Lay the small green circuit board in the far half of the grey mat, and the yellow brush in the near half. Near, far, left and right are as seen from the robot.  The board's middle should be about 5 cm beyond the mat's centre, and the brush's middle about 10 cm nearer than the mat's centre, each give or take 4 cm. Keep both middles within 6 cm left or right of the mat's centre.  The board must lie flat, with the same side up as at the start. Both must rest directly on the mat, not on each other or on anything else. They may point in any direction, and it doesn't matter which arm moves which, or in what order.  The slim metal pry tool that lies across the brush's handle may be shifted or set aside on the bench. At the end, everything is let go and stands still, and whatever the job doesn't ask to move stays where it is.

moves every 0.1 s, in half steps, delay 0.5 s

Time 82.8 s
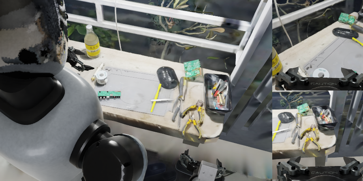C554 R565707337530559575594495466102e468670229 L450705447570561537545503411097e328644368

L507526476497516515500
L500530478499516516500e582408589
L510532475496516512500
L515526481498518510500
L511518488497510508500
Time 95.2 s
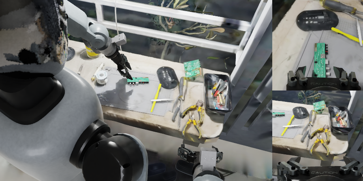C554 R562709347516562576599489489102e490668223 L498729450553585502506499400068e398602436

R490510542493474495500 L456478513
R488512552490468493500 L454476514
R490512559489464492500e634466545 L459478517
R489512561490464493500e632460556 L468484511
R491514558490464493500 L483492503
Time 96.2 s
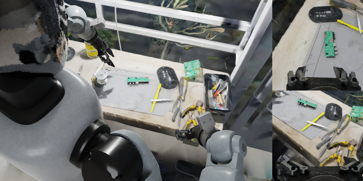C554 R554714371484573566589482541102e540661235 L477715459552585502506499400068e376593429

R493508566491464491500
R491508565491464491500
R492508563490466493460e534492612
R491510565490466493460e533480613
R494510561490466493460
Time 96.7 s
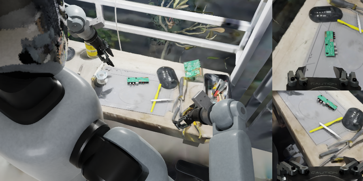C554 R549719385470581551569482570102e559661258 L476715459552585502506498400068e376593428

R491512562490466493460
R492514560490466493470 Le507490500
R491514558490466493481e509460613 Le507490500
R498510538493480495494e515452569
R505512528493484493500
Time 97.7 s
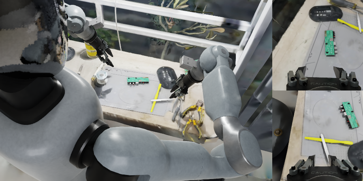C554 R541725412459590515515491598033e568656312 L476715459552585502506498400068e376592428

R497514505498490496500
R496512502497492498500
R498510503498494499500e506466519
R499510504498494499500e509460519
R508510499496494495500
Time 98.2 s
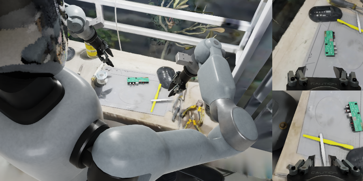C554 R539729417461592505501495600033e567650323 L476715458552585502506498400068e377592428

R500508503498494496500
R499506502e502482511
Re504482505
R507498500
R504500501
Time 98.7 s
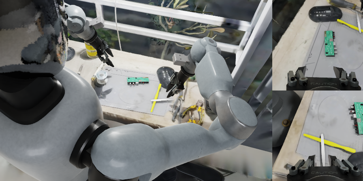C554 R538732417462592501494497600033e567646328 L476715458552585502506498400068e377592428

hold
hold
R499516504
R496534509
R487550505499498502500
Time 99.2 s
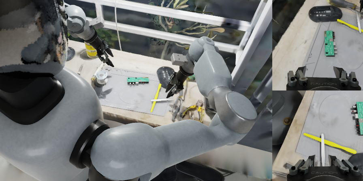C554 R537733417463593499492497600033e566644330 L476715458552585502506498400068e377592428

R483556500e489504519
R487546498e494494515
R495532497
R497516500
R496512499
R497508498500498500467
R498504499500498500467e502490504
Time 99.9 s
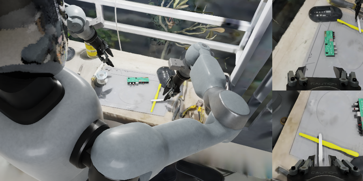C554 R535742419462592499491497600033e564645333 L476715458552585502506498400068e377592428

R498502499500500500478e502490504
R503500500500500500491
R500500500500500500491
R500500500500500500491
R500488500
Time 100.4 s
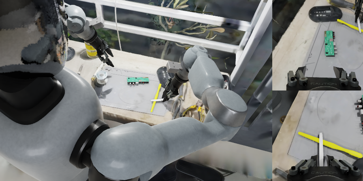C554 R534745419462593499491497600016e563645334 L476715458552585502506498400068e377592428

R500476500
R502456501
R499444502
R499462504e510468500
R498486503e505480503
hold
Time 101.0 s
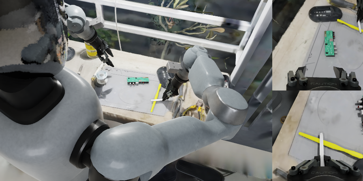C554 R534745418462593499491497600009e564644335 L476715458552585502506498400068e377592428

hold
hold
R474498506500506500491
R452498513500512500491
R431498515500512500491
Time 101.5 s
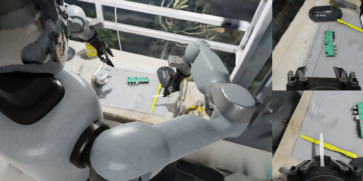C554 R534737419462592499491497600009e566639334 L476715458552585502506498400068e377592428

R424498515499514502491
R433498512500512503491
R436498511502512501491
R430498512500516500491e491500513
R428498513499512502491e487502518
R444508510500510500491
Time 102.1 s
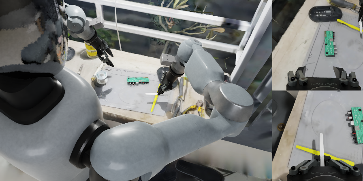C554 R526737421463593502500498600009e566639335 L476715458552585502506498400068e377592428

R453516511500512500491
R455522505499510502491
R462516505499508502491
R480510501
R488512499
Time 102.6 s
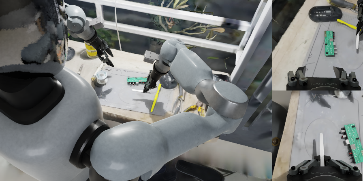C554 R510736425463593507513497599009e563641338 L476715458552585502506498400068e377592428

R494516501
R496520499
R500518500
R500516500
R498514499
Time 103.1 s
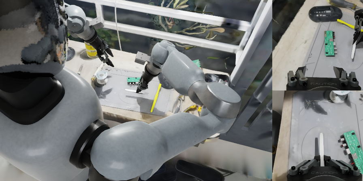C554 R503740427464593509519498598009e561644340 L476715458552585502506498400068e377592428

R498514499
R498514499500502500491
R500510500500502500523
R500506497500502500523
R501502498500500500520
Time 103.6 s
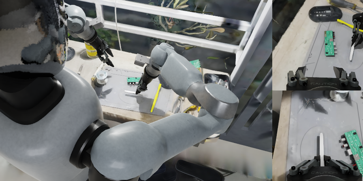C554 R502744427464593510519498598009e560646340 L476715458552585502506498400068e377592428

R500502497500500500506
hold
hold
hold
hold
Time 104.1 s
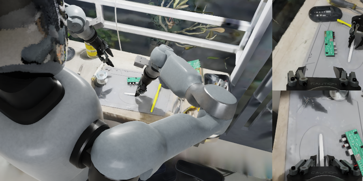C554 R502745427464593510520497598027e559647340 L476715458552585502506498400068e377592428

hold
R508480499499504502500
R517460497499508502500
R519460501500522500500
R512472501501532498500
R505482496502534501500
R505484493500534503500
R509486494499536502500
R509486494500536500500
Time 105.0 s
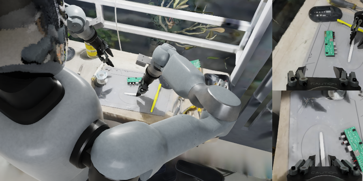C554 R504742427464593512526498597031e561646337 L476715458552585502506498400068e377592428

R533488494500538493500e525354527
R541490490499540494500e514388515
R532494489498536496500
R526494491500536497500
R519494491501536498500e505468496
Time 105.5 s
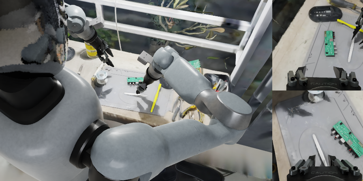C554 R505737427467592522555499584031e566642332 L476715458552585502506498400068e377592428

R519494491500536497500e505476493
R517494493498534499500
R517496493500534500500
R517500493502536501500
R511500491500536503500e501490498
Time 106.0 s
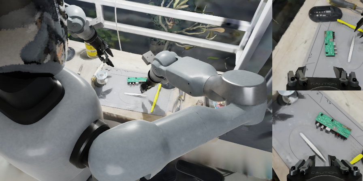C554 R514736425479593532581498558031e570622334 L476715458552585502506498400068e377592428

R512498494499538502500e498476510
R519496497500536497500
R518498495501536498500
R515498493502536501500e498494503
R505498496500520503500e496482509
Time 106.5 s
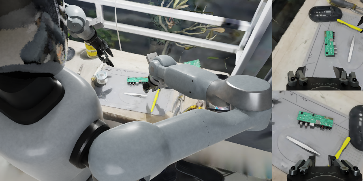C554 R520735423492593536596498528031e572622330 L476715458552585502506498400068e377592428

R508496499500516500500
R513496499500522500500
R508498499500522500500
R503500500500512500500
R501500498500512500500
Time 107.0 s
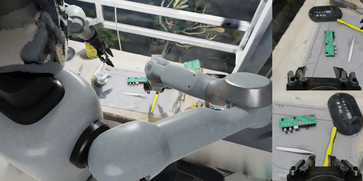C554 R525735421503593537600498496031e571620331 L476715458552585502506498400068e377592428

R506500499500516500500
R506500499502518501500
R506500499502516501500
R501500498500508500500
hold
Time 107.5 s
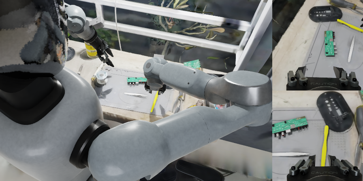C554 R528734420510593536598497481031e571620332 L476715458552585502506498400068e377592428

R496498502
hold
hold
hold
hold
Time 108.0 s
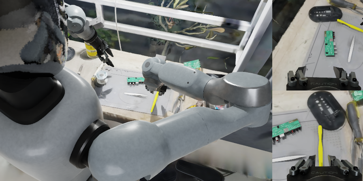C554 R530734420514593535595497470031e571621332 L476715458552585502506498400068e377592428

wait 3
R502516504
R503530510
R508546510499498502500
R511550512
R513542509
R507532507
R507520505e497522500
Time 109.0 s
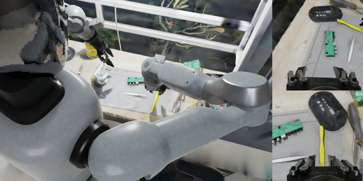C554 R529736421514593535595497470031e570622333 L476715458552585502506498400068e377592428

R504516501e500520497
R503508500500502500469
R506504499500500500469
R504502501500500500479
R506502499498500499489
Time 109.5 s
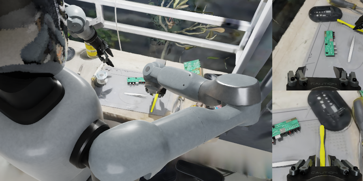C554 R530744424512593535596498471031e568626335 L476715458552585502506498400068e377592428

R504502498498500499489
R503502500500500500489
R503490500
R503478500
R502458501
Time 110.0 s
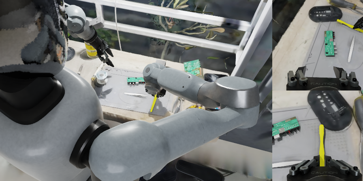C554 R530746424512593535596498471012e568628335 L476715458552585502506498400068e377592428

R502446501
R502462501
R502486501
Re501510496
hold
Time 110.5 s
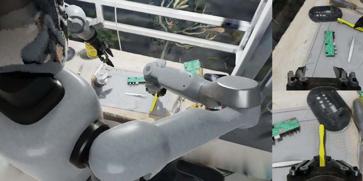C554 R530743424513593535596498471012e569627334 L476715458552585502506498400068e377592428

R501502498
hold
R502502497
R504502498
hold
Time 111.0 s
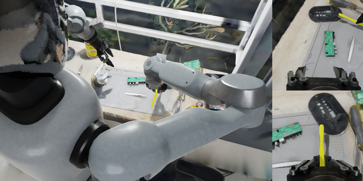C554 R530737424513593535596498471012e570624333 L476715458552585502506498400068e377592428

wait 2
R492502497500490500490
R482502495500480500490
R474500492500470500490
R471496492500466500490
R472496490500464500490
R471498492501462498490
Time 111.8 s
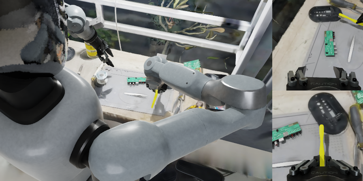C554 R530737424512593535596498472012e570625333 L476715458552585502506498400068e377592428

R472498490500462497490e494458515
R468498490498462499490e490450525
R472494495501462498490
R474498492500462500490
R471498489498462499490e484456526
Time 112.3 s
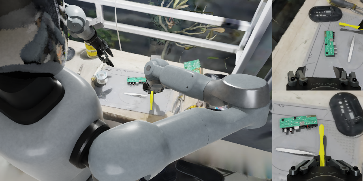C554 R523737423501593538600498501012e571622332 L476715458552585502506498400068e377592428

R473498493500462500490e476446534
R476496496501462498490
R482498495500464497490
R473498496501462498490
R475496497501462498490e471464534
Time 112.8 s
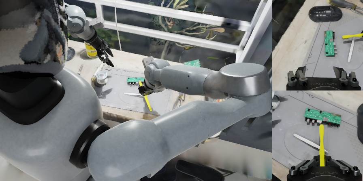C554 R514737420488593536594498535012e569614336 L476715458552585502506498400068e377592428

R475498494500462500490e470464533
R478496497501462498490
R477500494501464498490
R473502496501464498490
R473506496501462498490
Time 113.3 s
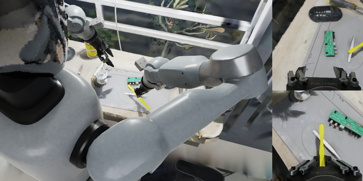C554 R505737418477593529576498565012e564606343 L476715458552585502506498400068e377592428

R476508496500462500490e490520515
R482516497500464500490e498532510
R483522500502468501490
R487514501500480500490
R496514502500492500490e506528499
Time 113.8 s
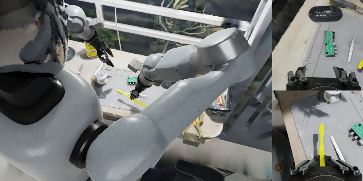C554 R496737416468593520549498587012e557601350 L476715458552585502506498400068e377592428

R502516501e514536490
R498518499499498502490
R497512500
R498510503e506526495
R498512499500498500490e511530491
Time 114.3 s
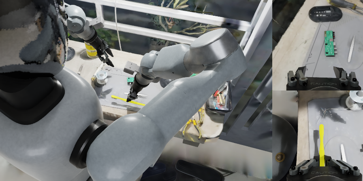C554 R492741414464593511524497597012e555605354 L476715458552585502506498400068e377592428

R497512500
R499510502500498500490
R499506502500498500520
R498504499500498500520e509520491
R500502500500500500518e510518490
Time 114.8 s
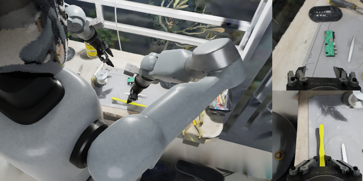C554 R492744414464593510521497598012e557612352 L476715458552585502506498400068e377592428

R497500500499502502506
hold
hold
hold
hold
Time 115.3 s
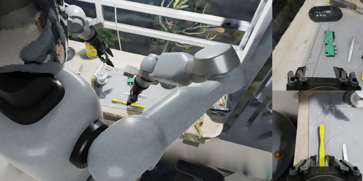C554 R492746414464593510520497598027e558615351 L476715458552585502506498400068e377592428

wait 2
R507482497
R512462496
R523434499
R524420497e530462460
R527416497e532464454
R522416496
R519428497
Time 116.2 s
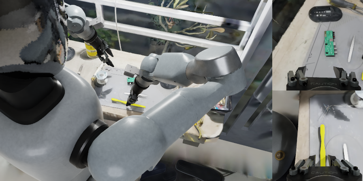C554 R492744414464593509521498598031e559615350 L476715458552585502506498400068e377592428

R517442500
R510470497
R503488500
hold
hold
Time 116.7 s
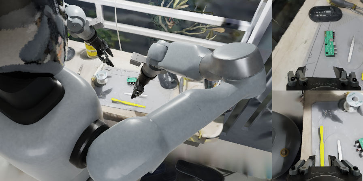C554 R498726413464593509521498598031e564606342 L476715458552585502506498400068e377592428

hold
hold
hold
hold
hold
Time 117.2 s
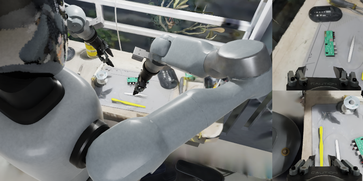C554 R500720412464593510521498598031e565602339 L476715458552585502506498400068e377592428

hold
hold
hold
hold
hold
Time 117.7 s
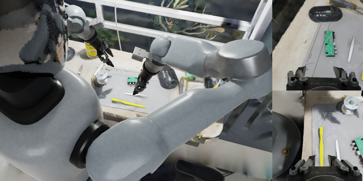C554 R500720412464593510521498598031e566601339 L476715458552585502506498400068e377592428

hold
hold
hold
hold
hold
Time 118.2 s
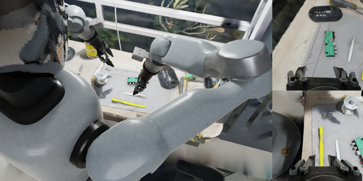C554 R500720412464593510521498598031e566601339 L476715458552585502506498400068e377592428

done
